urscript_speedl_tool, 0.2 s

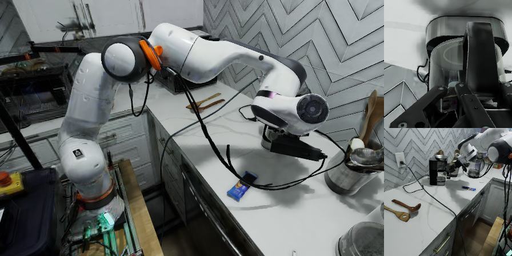R 359 458 599, 26 70 66, -93 0 36, 29. Camera 579, -1 58 81, 100 2 0

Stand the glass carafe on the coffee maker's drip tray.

speedl(in_tool([-0.004, 0.001, -0.012, 0.00, 0.00, 0.00]), a=5)
rq_move(117)
